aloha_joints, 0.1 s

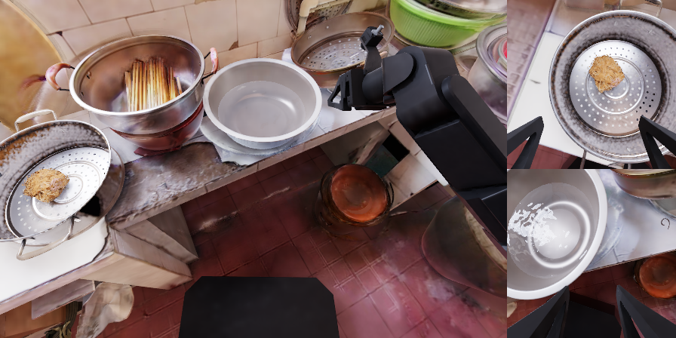R joints -34 31 36 -106 -48 -31 76, 597 -165 167, 48 30 -82, 23 -95 -21, 49. L joints -25 -54 19 128 35 61 -84, 363 499 189, 39 37 -85, 68 -73 -1, 99. Torso joints 60. Base. Camera 217 26 520, 50 0 -86, 1 -100 0
[-0.438, -0.945, 0.339, 2.241, 0.607, 1.073, -1.470, 0.99, -0.591, 0.547, 0.631, -1.849, -0.841, -0.546, 1.333, 0.49, 0.060, 0.000, 0.000, 0.000]

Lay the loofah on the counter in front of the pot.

[-0.437, -0.945, 0.339, 2.241, 0.607, 1.073, -1.469, 0.99, -0.591, 0.547, 0.631, -1.849, -0.840, -0.546, 1.333, 0.50, 0.060, 0.010, -0.004, -0.004]
